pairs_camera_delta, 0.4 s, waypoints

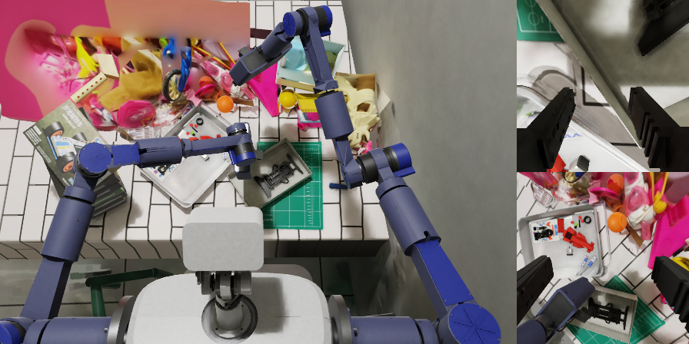R -34 -263 1135, -38 18 91, 72 -56 41, 66. L -40 -34 1316, 5 25 97, 2 97 -25, 35. Camera 1317, 0 -29 -96

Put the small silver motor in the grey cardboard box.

R: position x=+0 y=+0 z=+0 grip=+1 | L: position x=-74 y=-20 z=+7 rotation rx=-0.6 ry=+4.8 rz=+24.0 grip=-1
